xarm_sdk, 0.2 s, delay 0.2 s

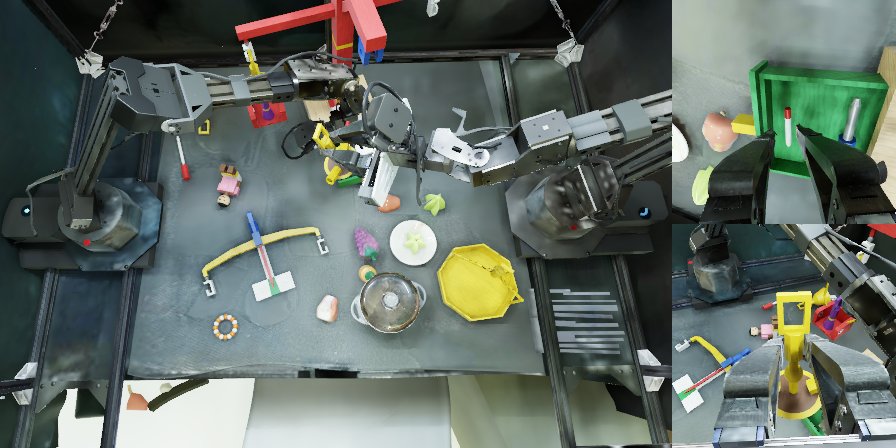R 32 2 293, 35 87 -34, 94 -34 9, 15. L 122 -58 43, -27 -10 -96, 91 29 -29, 16. Camera -257 -3 828, 29 0 -96, -2 -100 0
right.set_servo_cartesian([32.1, 1.9, 293.3, 164.8, -69.4, 84.3])
right.set_gripper_position(200)
left.set_servo_cartesian([121.6, -58.1, 42.6, -163.3, 0.7, 107.9])
left.set_gripper_position(210)

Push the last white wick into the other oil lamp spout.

right.set_servo_cartesian([31.8, 1.9, 293.3, 164.8, -69.4, 84.3])
right.set_gripper_position(0)
left.set_servo_cartesian([119.1, -55.0, 28.1, -163.2, 0.2, 107.5])
left.set_gripper_position(198)
